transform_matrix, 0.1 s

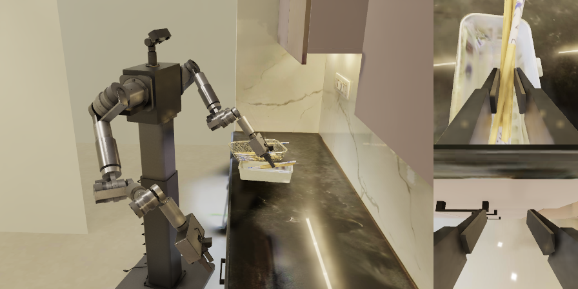R 565 -706 193, 49 16 -85, 29 -96 -1, 43. L 626 -33 286, 63 -5 -78, 12 -98 16, 14. Camera 944 -1678 989, -32 88 -34, 94 34 0
right matrix: 0.819 0.290 0.495 0.565 0.245 -0.957 0.155 -0.706 0.519 -0.006 -0.855 0.193; gripper: 0.043
left matrix: 0.768 0.120 0.629 0.626 0.191 -0.980 -0.046 -0.033 0.611 0.156 -0.776 0.286; gripper: 0.014

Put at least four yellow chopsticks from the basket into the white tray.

right matrix: 0.819 0.291 0.495 0.565 0.246 -0.957 0.155 -0.706 0.519 -0.006 -0.855 0.193; gripper: 0.042
left matrix: 0.727 0.119 0.676 0.605 0.203 -0.978 -0.047 -0.036 0.655 0.171 -0.736 0.276; gripper: 0.000
